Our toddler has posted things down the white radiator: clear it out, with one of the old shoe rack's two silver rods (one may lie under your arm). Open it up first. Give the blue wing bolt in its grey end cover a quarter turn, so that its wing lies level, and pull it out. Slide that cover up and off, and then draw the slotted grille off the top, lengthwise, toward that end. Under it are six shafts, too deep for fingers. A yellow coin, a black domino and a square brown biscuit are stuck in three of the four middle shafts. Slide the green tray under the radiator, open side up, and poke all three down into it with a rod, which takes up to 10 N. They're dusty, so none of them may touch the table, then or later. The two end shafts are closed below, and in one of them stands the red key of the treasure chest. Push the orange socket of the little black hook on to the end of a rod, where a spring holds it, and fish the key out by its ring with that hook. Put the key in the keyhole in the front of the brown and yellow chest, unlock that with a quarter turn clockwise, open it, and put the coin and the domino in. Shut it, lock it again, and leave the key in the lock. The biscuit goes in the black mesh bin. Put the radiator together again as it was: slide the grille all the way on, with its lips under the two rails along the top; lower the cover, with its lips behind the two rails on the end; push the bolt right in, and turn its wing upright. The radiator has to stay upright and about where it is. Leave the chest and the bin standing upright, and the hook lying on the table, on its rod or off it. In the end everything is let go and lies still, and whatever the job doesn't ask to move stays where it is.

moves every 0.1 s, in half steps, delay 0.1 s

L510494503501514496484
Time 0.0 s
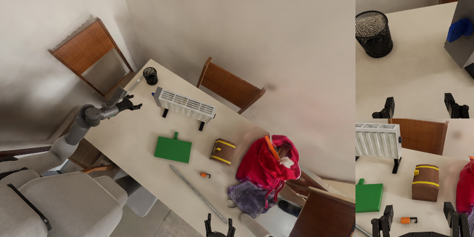C574 R540652195521529593598497479073e451653114 L440689331558559557571500429072e344677250

L519490506502528492484
L515488515504534493477
L515488515504534493486e443444569
L514486517504532493486e454444566
L515490513502534494493
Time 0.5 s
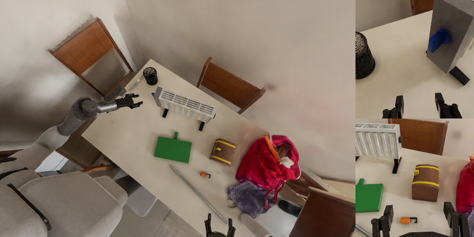C574 R540652195521529593598497479073e451653114 L446686332575553540549496413045e333668261

L517490513502534494494
L516488515504532493500
L516488515504532493500
L517490513502534492500
L518488516502534492500
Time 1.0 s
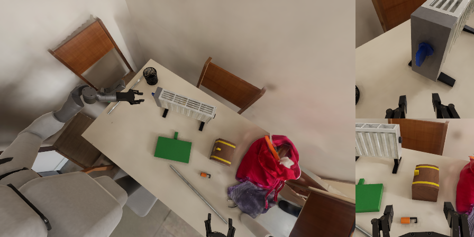C574 R540652195521529593598497479073e451653114 L451683333587546515519495402037e330658274

L518488516502532492500
L518486516503532490500
L521486514503532490500
L521486514502530492500
L519486512502526492500
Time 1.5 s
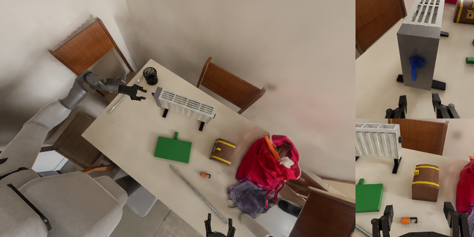C574 R540652195521529593598497479073e451653114 L455680335591539488488497401037e339654285

L516488511502520494500
L508494507501510496500
L508494507501510496500
L510496503501516496500e530480527
L515492506502520494500e538474534
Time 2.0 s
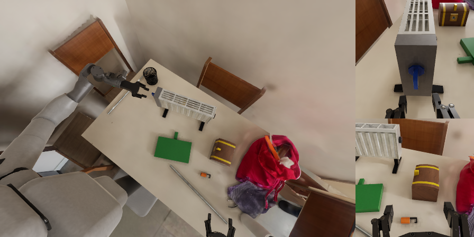C574 R540652195521529593598497479073e451653114 L458678337590535474473499404037e347653291

L510494507501516496500
L508494507501508498500
L503498503
hold
hold
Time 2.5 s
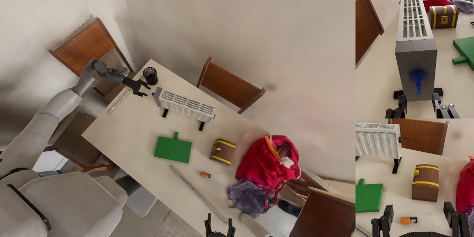C574 R540652195521529593598497479073e451653114 L459677338588533467464500407037e353649295

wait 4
L515502492501500504494
L528506489502500507494
L532504484502500507500
L519502491e502486509
L515502492500502500494e499484510
